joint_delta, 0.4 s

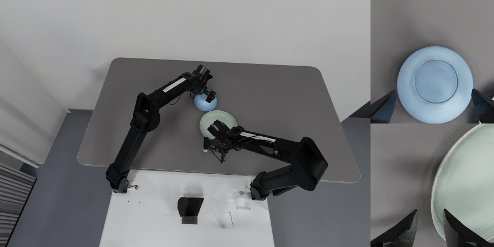R joints 46 78 41 -35 15 -45, 222 -143 53, 38 0 -92, 92 0 38, 27. L joints -38 137 125 -42 1 0, 490 -59 96, 45 -35 -82, -60 -80 1, 80. Camera -197 12 911, 52 2 -86, 6 -100 1

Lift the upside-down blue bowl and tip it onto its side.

R514477518455507515501
